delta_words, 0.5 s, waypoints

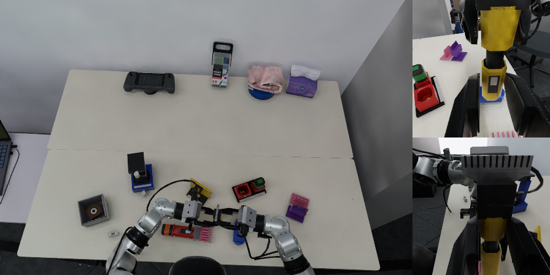R 47 906 222, -98 11 18, 17 -5 98, 23. L 44 952 225, 97 17 -18, -19 4 -98, 22. Camera 1099, 1 88 47, 100 -1 0

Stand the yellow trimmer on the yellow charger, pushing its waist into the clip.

R left 1 up 1 tipaway 0 open 13 L up 1 near 1 tipaway 0 close 22
